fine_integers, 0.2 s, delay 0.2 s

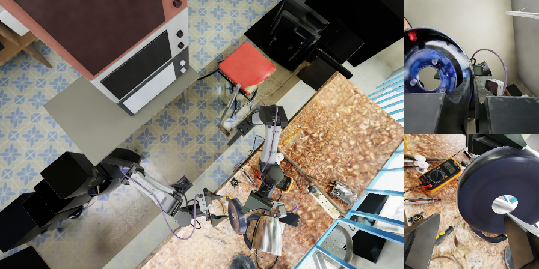R 196 -157 306, 49 87 -4, 78 -41 48, 87. L 257 -102 379, 18 -93 32, -32 26 91, 6. Camera 22 -125 1271, -13 13 -98, 68 73 0
19632,-15742,30596,-14341,-14237,-18707,8700,25711,-10164,37863,12527,-495,3925,570

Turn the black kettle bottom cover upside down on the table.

19627,-15751,30900,-14226,-14184,-18904,8700,25919,-10342,38080,12524,-555,3991,0
